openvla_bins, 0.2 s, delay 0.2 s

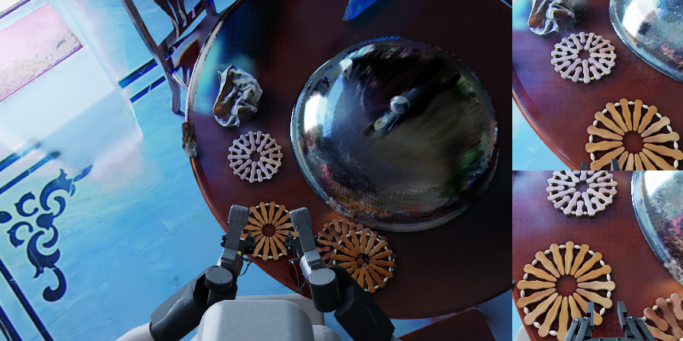R 111 173 1205, -15 -32 94, 97 -23 7, 29. L -37 174 1206, 16 -32 93, 97 23 -9, 29. Camera 1272, -1 -35 -94

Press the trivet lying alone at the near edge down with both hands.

128 128 128 128 128 128 255 127 128 128 128 128 128 255
